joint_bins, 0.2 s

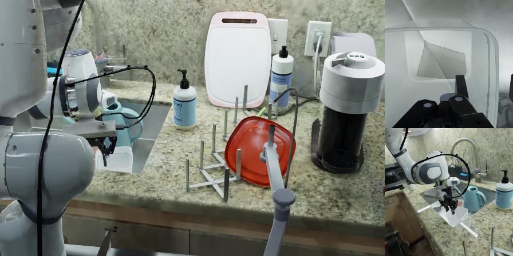R joints 8 26 -5 -136 -7 162 -2, 500 26 112, 1 -6 -100, -20 98 -6, 41. Camera -642 -347 965, 84 8 -53, 9 -100 0

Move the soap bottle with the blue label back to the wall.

126 108 128 125 129 112 124 114
